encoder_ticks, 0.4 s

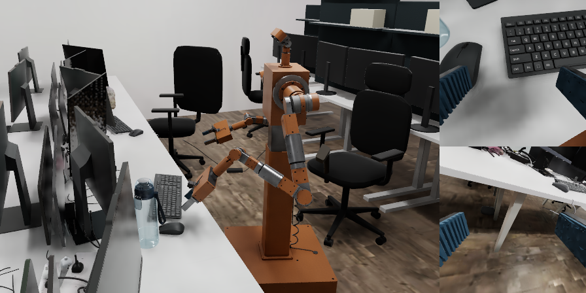R joints 70 -69 -85 -118 12 29 -9, 390 -393 58, 93 0 -36, 12 -94 31, 88. L joints -83 -57 97 -132 -18 75 -22, 478 482 83, 68 -7 -73, -10 -99 0, 88. Torso joints 131. Base. Camera 411 1973 867, -4 -94 -34, -100 5 0
2841,1267,1084,707,2183,2377,1946,88,1108,1397,3156,541,1839,2900,1798,88,131,0,0,2048

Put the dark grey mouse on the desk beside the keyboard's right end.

2841,1267,1084,707,2183,2377,1946,88,1067,1451,3141,577,1750,2938,1803,88,131,0,0,2048
